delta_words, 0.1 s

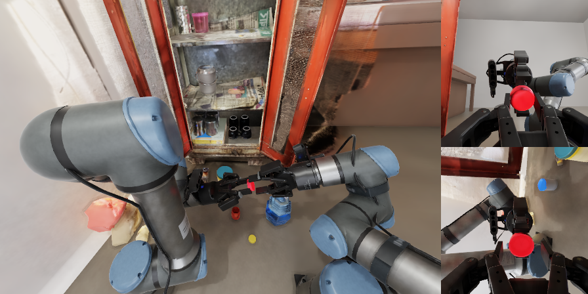R 81 420 311, -90 41 13, 41 91 -6, 57. L 61 431 317, 90 -42 -13, -14 0 -99, 36. Camera 744, -4 65 76, 100 6 0

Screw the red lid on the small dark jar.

R right 6 up 2 near 1 tipaway 0 open 3 L left 18 down 15 away 4 tipnear 1 tipleft 5 close 36
